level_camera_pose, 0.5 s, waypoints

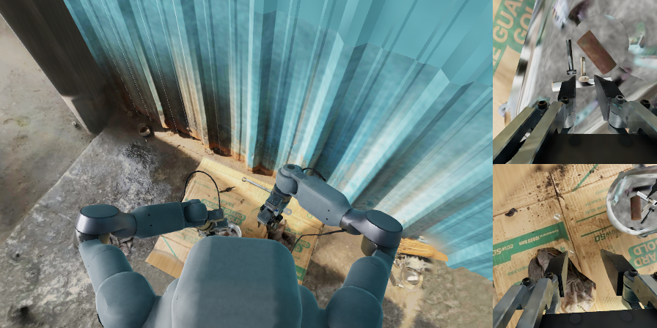R 87 1317 393, -26 91 -32, -78 0 63, 39. L -109 1431 405, 21 98 3, 16 0 -99, 21. Camera 1479, 1 89 46, 100 -1 0
R522829348474591468422500563039 L473858351521598503516500401021

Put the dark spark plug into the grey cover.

R522829348474591467422500563040 L473846356524597509521504402022
